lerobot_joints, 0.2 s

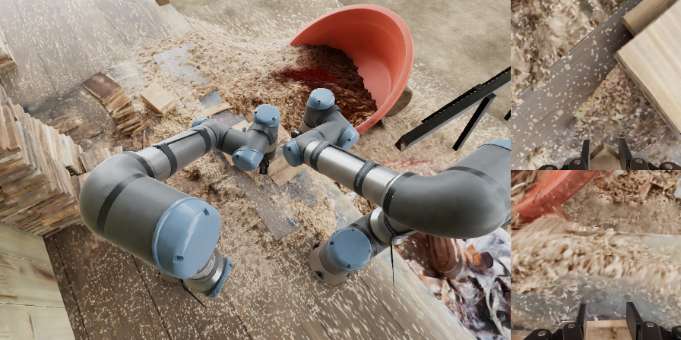R joints -59 -85 -130 -55 92 82, 391 -182 72, -2 2 -100, -78 -63 0, 41. L joints -115 -90 -125 -54 88 -109, 326 -34 74, -1 -3 -100, 99 -10 0, 31. Camera -181 16 984, 48 -2 -88, 1 -100 2
{"right_j1.pos": -58.8, "right_j2.pos": -84.7, "right_j3.pos": -130.3, "right_j4.pos": -55.4, "right_j5.pos": 91.7, "right_j6.pos": 81.8, "right_grip.pos": 47, "left_j1.pos": -114.6, "left_j2.pos": -90.3, "left_j3.pos": -125.0, "left_j4.pos": -54.3, "left_j5.pos": 88.3, "left_j6.pos": -109.0, "left_grip.pos": 36}

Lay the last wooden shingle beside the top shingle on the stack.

{"right_j1.pos": -58.0, "right_j2.pos": -87.6, "right_j3.pos": -127.7, "right_j4.pos": -55.1, "right_j5.pos": 92.0, "right_j6.pos": 82.8, "right_grip.pos": 47, "left_j1.pos": -111.4, "left_j2.pos": -90.4, "left_j3.pos": -124.7, "left_j4.pos": -54.2, "left_j5.pos": 87.8, "left_j6.pos": -105.3, "left_grip.pos": 0}
